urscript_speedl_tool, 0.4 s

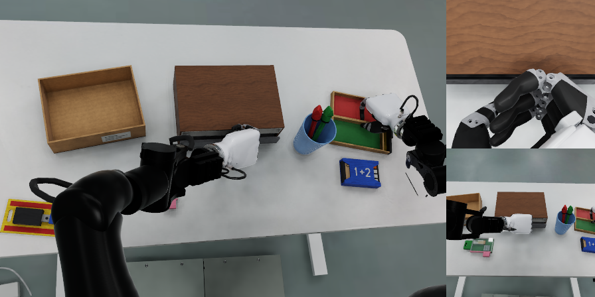R 524 902 441, -38 92 7, -4 -9 100, 6, tips -44 128 181, -48 159 201, -49 123 148, -68 130 138, -87 137 128. L 166 868 325, -3 96 26, 99 0 11, 25, tips 36 112 189, 39 174 200, 43 125 148, 65 130 140, 85 134 133. Camera 911, 15 92 35, 99 -17 0

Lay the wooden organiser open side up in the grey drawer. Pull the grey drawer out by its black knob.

speedl(in_tool([0.000, -0.001, 0.001, 0.00, 0.00, 0.00]), a=5) # right
rq_move(255) # right
set_thumb([0.000, 0.000, 0.000]) # right
set_index([0.000, 0.000, 0.000]) # right
set_middle([0.000, 0.000, 0.000]) # right
set_ring([0.000, 0.000, 0.000]) # right
set_little([0.000, 0.000, 0.000]) # right
speedl(in_tool([-0.155, 0.000, -0.041, 0.00, 0.00, 0.00]), a=5) # left
rq_move(255) # left
set_thumb([0.000, 0.000, 0.000]) # left
set_index([0.000, 0.000, 0.000]) # left
set_middle([0.000, 0.000, 0.000]) # left
set_ring([0.000, 0.000, 0.000]) # left
set_little([0.000, 0.000, 0.000]) # left
